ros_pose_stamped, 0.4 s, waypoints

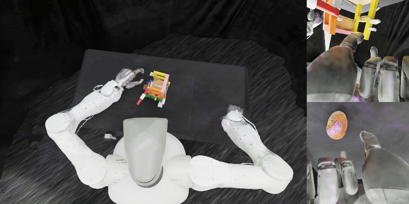R 328 -483 92, -8 -7 -99, -74 67 1, 54, tips -52 -65 201, -49 -129 202, -24 -78 98, -3 -82 92, 18 -87 80. L 532 57 231, 32 -73 -60, 87 -3 50, 31, tips -46 73 197, -45 112 197, -25 75 101, -5 78 96, 15 80 86. Camera 42 -27 1288, 30 1 -96, 2 -100 -1
right_pose: {position: {x: 0.3281, y: -0.4829, z: 0.0922}, orientation: {x: 0.403, y: -0.913, z: 0.018, w: 0.053}}
right_gripper: {position: 0.0537}
right_thumb: {thumb_x: -0.0516, thumb_y: -0.0649, thumb_z: 0.2010}
right_index: {index_x: -0.0490, index_y: -0.1293, index_z: 0.2017}
right_middle: {middle_x: -0.0236, middle_y: -0.0780, middle_z: 0.0982}
right_ring: {ring_x: -0.0026, ring_y: -0.0816, ring_z: 0.0919}
right_little: {little_x: 0.0175, little_y: -0.0867, little_z: 0.0802}
left_pose: {position: {x: 0.5323, y: 0.0570, z: 0.2308}, orientation: {x: 0.708, y: 0.547, z: -0.106, w: 0.434}}
left_gripper: {position: 0.0313}
left_thumb: {thumb_x: -0.0456, thumb_y: 0.0729, thumb_z: 0.1973}
left_index: {index_x: -0.0448, index_y: 0.1121, index_z: 0.1972}
left_middle: {middle_x: -0.0254, middle_y: 0.0749, middle_z: 0.1006}
left_ring: {ring_x: -0.0052, ring_y: 0.0776, ring_z: 0.0960}
left_little: {little_x: 0.0152, little_y: 0.0804, little_z: 0.0858}

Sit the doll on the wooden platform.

right_pose: {position: {x: 0.3253, y: -0.4867, z: 0.0944}, orientation: {x: 0.403, y: -0.913, z: 0.020, w: 0.060}}
right_gripper: {position: 0.0563}
right_thumb: {thumb_x: -0.0516, thumb_y: -0.0650, thumb_z: 0.2010}
right_index: {index_x: -0.0489, index_y: -0.1290, index_z: 0.2017}
right_ring: {ring_x: -0.0027, ring_y: -0.0817, ring_z: 0.0918}
left_pose: {position: {x: 0.5323, y: 0.0571, z: 0.2307}, orientation: {x: 0.708, y: 0.548, z: -0.107, w: 0.433}}
left_gripper: {position: 0.0332}
left_thumb: {thumb_x: -0.0453, thumb_y: 0.0737, thumb_z: 0.1970}
left_index: {index_x: -0.0446, index_y: 0.1115, index_z: 0.1971}
left_little: {little_x: 0.0152, little_y: 0.0805, little_z: 0.0857}
